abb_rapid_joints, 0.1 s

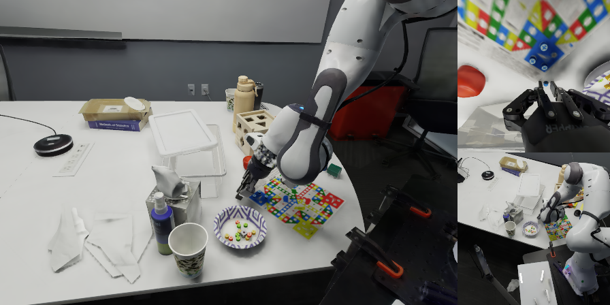R joints -18 60 13 -121 -21 198 -30, 561 50 19, 32 24 -92, -60 80 0, 25. Camera 167 515 590, 58 -59 -56, -70 -72 4
MoveAbsJ [-18.3,60.5,13.1,-121.1,-20.9,197.7,-30.2], vmax, fine, tool0;
g_MoveTo 25.2;

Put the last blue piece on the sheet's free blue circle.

MoveAbsJ [-18.3,60.5,13.1,-121.1,-20.8,197.7,-30.3], vmax, fine, tool0;
g_MoveTo 0.2;
